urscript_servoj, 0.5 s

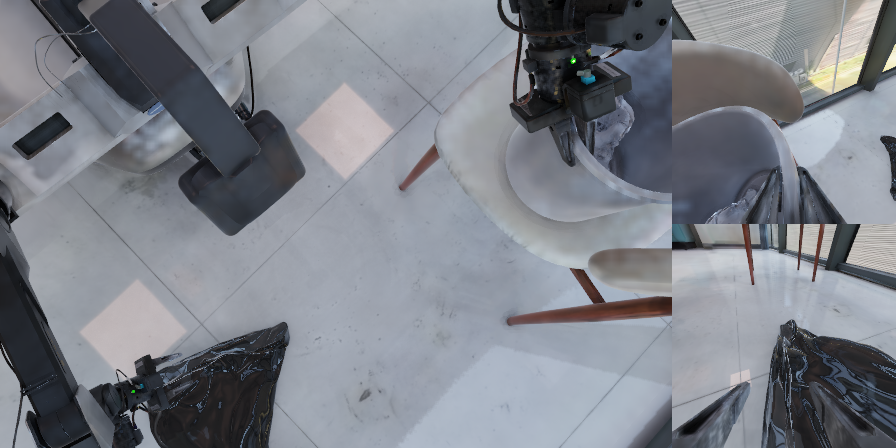R joints -19 147 -74 -27 58 -86, 301 -356 117, 20 68 -71, 96 -28 0, 58. L joints -11 66 -99 31 5 22, 468 297 703, 74 -12 -66, -33 -92 -21, 14. Camera 418 -17 1253, -12 11 -99, 66 75 0
servoj([-0.3267, 2.5706, -1.2981, -0.4796, 1.0120, -1.5007]) # right
rq_move(100) # right
servoj([-0.1899, 1.1582, -1.7326, 0.5410, 0.0907, 0.3799]) # left
rq_move(217) # left

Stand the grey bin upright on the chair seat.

rq_move(99) # right
servoj([0.3661, 1.1966, -1.7599, 0.5266, -0.3333, 0.2601]) # left
rq_move(255) # left
